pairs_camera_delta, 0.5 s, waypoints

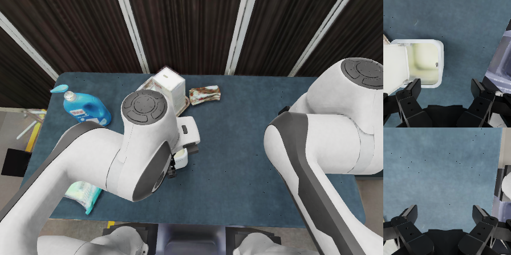R 260 42 604, 1 38 93, -4 93 -38, 85. L -70 88 619, 0 37 93, 28 89 -36, 77. Camera 893, -1 -39 -92

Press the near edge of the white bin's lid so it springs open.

L: position x=-2 y=+1 z=-7 rotation rx=-1.1 ry=+0.0 rz=+0.1 grip=+8
